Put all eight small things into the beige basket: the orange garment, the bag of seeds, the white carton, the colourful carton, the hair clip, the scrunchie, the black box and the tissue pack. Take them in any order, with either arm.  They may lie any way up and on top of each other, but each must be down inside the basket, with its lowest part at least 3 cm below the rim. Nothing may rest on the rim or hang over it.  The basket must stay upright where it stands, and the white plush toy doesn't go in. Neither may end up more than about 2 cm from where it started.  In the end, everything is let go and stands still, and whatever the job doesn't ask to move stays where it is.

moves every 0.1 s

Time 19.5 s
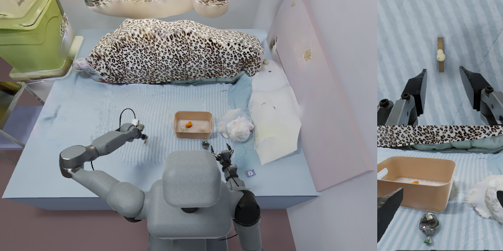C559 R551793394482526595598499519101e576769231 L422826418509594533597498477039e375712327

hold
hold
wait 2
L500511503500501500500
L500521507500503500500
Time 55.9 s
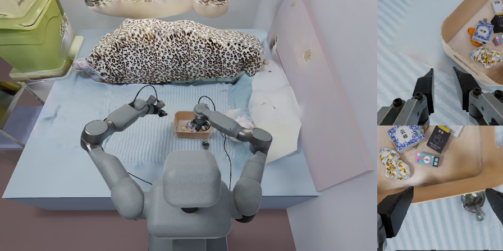C559 R524811429502598519598502482082e594728358 L462799454543581540570498429022e397698352

R528517444509488499500
R526533446507490499500
R522538455506492499500e536506470
R512536471502494500500e518506483
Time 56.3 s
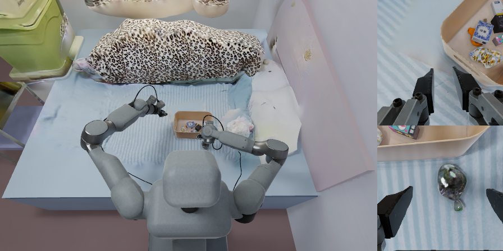C559 R534823412500595530600501494083e611730346 L462799454543581540570498429022e397698352

R509533485
R504518497
R503507498
hold
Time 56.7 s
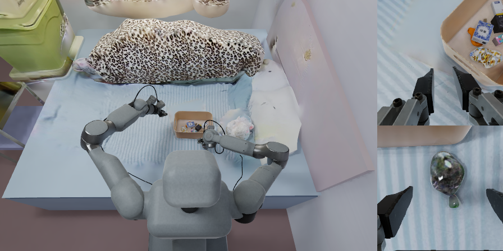C559 R535829410500596529600501496083e612733344 L462799454543581540570498429022e397698352

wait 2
R500511504501503500500
R501522507501506500500
R503533508500506499500
R505538510500505499500
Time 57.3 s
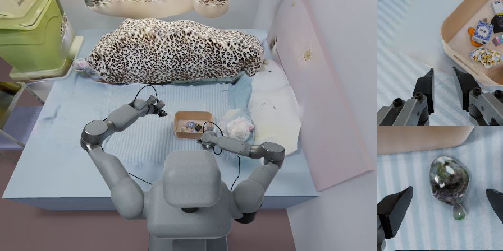C559 R535837413502595531599502490083e609736345 L462799454543581540570498429022e397698352

R504531508
R505524505
R503514504500500500490
R503511503499500500490e497508497
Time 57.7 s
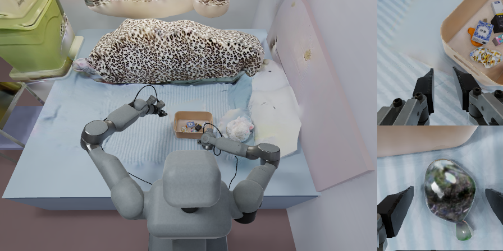C559 R536846415502595531599502488079e606740346 L462799454543581540570498429022e397698352

R503506501499500499461e498507497
R501503501500500500466
R500501500500500500476
R501501499500500500492
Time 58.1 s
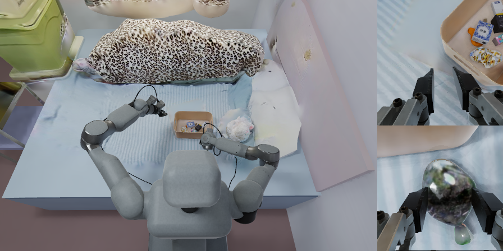C559 R536847416502595531599501488047e606741345 L462799454543581540570498429022e397698352

R501501499500500500495
R501501499500500500495
R501501499500500500495
R501500500500500500505
R500489497
R500478494
R495460493
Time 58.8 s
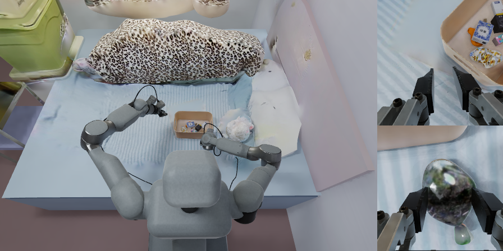C559 R537842413503596529599500488047e608739345 L462799454543581540570498429022e397698352

R492448494501498501500
R485438498501493501500
R481434500501490500500
R471436512502488501500e494480513
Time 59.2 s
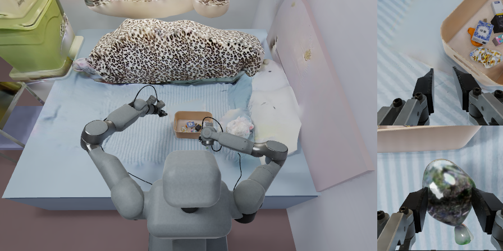C559 R531820411500596529600500497047e610731347 L462799454543581540570498429022e397698352

R464442520502487501500e485479520
R457458532502487501500
R454469542502487500500
R455485546500488500500
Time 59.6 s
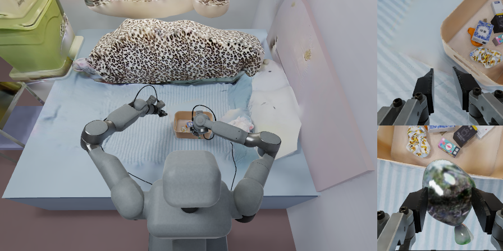C559 R513805423494595529598501518047e599725357 L462799454543581540570498429022e397698352

R455493549501489500500e453478529
R461511547501489500500e453482525
R467523545501489498500
R481544533500492498500
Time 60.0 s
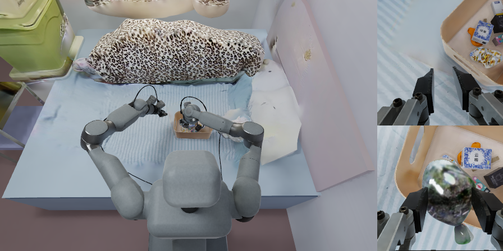C559 R496811440487595528594503535047e581721366 L462799454543581540570498429022e397698352

R490555525501493498500e463502508
R501556515500497498500e473508504
R505550509
R504534506
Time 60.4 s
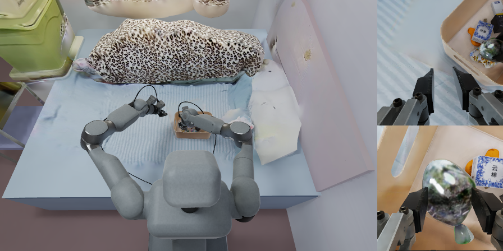C559 R494831445487595527592502539047e570724368 L462799454543581540570498429022e397698352

R503524504
R501514504501500499522e489496502
R500509503501500500522e490492503
R501503503501499499516
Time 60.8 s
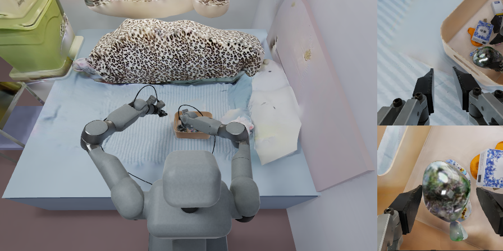C559 R494838445487595527592501539066e567725369 L462799454543581540570498429022e397698352

R502499504501500499505
R500498503
R499498502
R500498502
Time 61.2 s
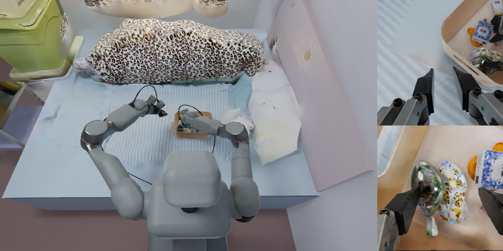C559 R494838446487595528592501539068e566724369 L462799454543581540570498429022e397698352

R500498502
R500498502
hold
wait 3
R500490499
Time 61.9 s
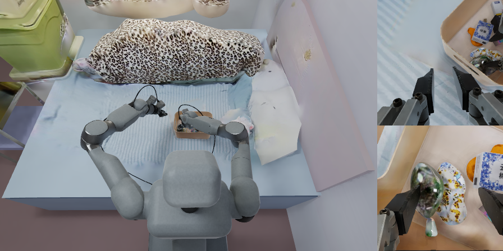C559 R494837446488595528592500539068e567723369 L462799454543581540570498429022e397698352

R501481498
R500467497
R500458496
R499453496e513466503
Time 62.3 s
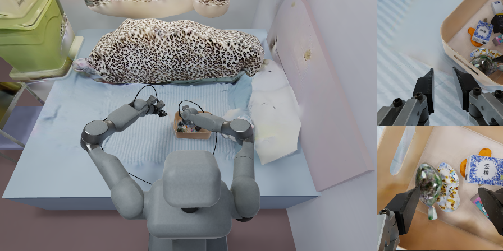C559 R495824444488595528592501539068e571717369 L462799454543581540570498429022e397698352

R499454495e511463502
R502463497
R501472498
R500486497
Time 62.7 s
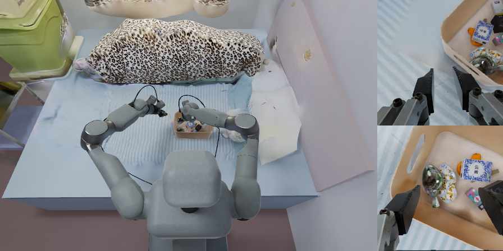C559 R495811444488595528592500539068e575706370 L462799454543581540570498429022e397698352

R499494499e500492500
Re499495500
hold
hold
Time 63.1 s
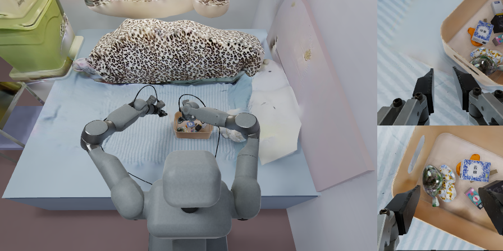C559 R496810443488595528592500539068e575705370 L462799454543581540570498429022e397698352

hold
hold
hold
hold
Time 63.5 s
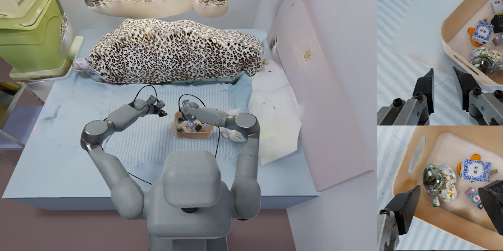C559 R496810443488595528592500539068e575705370 L462799454543581540570498429022e397698352

hold
hold
hold
hold
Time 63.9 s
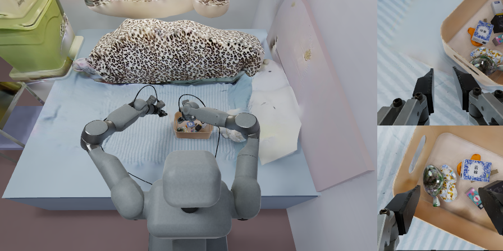C559 R496810443488595528592501539068e575705370 L462799454543581540570498429022e397698352

hold
hold
hold
hold
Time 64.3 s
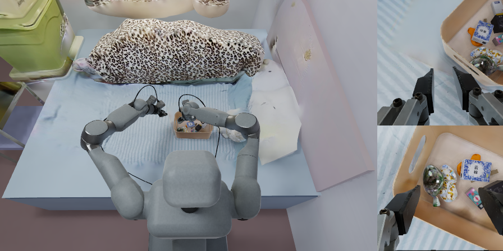C559 R496810443488595528592501539068e575705370 L462799454543581540570498429022e397698352

done
